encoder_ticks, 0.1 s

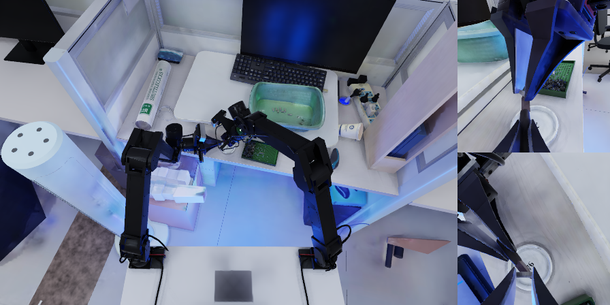R joints 34 125 102 -35 -8 -17, 439 22 17, 31 40 -86, 79 -61 0, 16. L joints -9 134 66 52 70 22, 437 58 -10, 16 -98 -10, -99 -15 -7, 11. Camera -134 29 873, 51 -2 -86, 0 -100 2
2432,3465,3204,1648,1954,1859,16,1950,3571,2799,2644,2841,2302,11

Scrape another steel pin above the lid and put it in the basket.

2432,3468,3194,1657,1955,1859,0,1948,3571,2801,2646,2850,2299,0
